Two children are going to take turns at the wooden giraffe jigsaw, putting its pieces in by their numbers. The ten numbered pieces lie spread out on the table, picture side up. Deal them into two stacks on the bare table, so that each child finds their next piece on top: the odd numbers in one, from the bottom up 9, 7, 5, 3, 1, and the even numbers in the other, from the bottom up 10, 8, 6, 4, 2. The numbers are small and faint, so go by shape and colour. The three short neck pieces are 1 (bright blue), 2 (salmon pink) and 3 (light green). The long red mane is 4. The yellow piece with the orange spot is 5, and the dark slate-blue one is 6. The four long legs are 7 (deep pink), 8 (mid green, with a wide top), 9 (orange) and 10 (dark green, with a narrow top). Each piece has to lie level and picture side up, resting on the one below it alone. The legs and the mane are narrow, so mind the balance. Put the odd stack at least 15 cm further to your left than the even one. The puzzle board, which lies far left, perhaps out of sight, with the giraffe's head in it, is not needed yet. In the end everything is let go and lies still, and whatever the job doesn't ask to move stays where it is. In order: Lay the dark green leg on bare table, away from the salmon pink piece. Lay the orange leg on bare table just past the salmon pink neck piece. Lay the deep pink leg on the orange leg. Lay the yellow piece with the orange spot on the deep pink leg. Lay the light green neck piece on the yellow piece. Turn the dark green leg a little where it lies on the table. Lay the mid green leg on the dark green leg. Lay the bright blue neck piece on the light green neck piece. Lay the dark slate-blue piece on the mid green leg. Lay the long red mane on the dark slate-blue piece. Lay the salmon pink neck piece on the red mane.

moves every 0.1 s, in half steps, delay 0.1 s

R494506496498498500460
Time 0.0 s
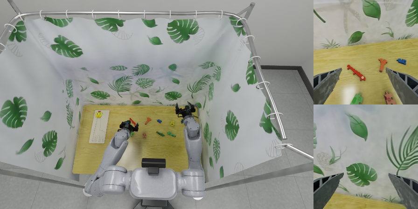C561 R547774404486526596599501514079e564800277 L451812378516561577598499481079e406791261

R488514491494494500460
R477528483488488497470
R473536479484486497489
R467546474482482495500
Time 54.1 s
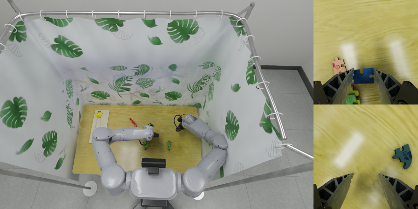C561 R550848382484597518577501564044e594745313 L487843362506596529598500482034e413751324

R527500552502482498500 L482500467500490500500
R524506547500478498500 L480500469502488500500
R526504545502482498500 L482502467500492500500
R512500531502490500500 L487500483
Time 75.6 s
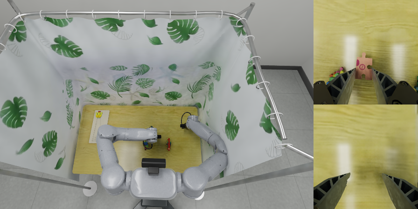C561 R565846381501597522600499497055e600749305 L492845356499597524600500504027e421750329

L555490479
L572488472500504500500
L543492484
L545496484
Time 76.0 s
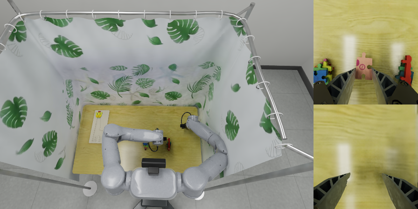C561 R565846381501597522600499497055e600749305 L502843351499597524600500503027e430751331

L553498481
L561496475
L541498484500502498500
L533500490
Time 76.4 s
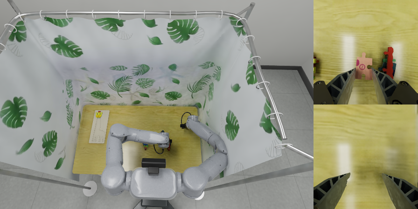C561 R565846381501597522600499497055e600749305 L512843347499597524600500502027e438753332

L530502492e536490506
L528502492e536488506
L522500499
L518500497
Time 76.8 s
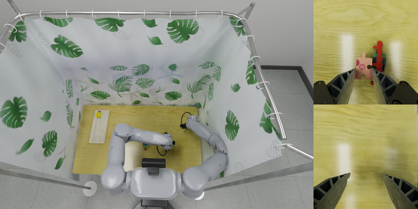C561 R565846381501597522600499497055e600749305 L518844344500597524600500502027e444753333

L512500499
L508502498
L508504498500500502500e520488503
L510506495e522486503
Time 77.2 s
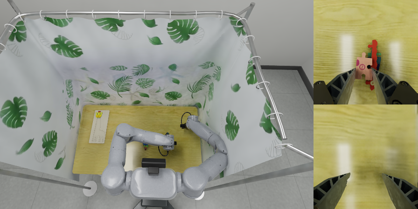C561 R565846381501597522600499497055e600749305 L520844343500597523600500502027e447753333

L512504503
L508502502
L504498502
hold
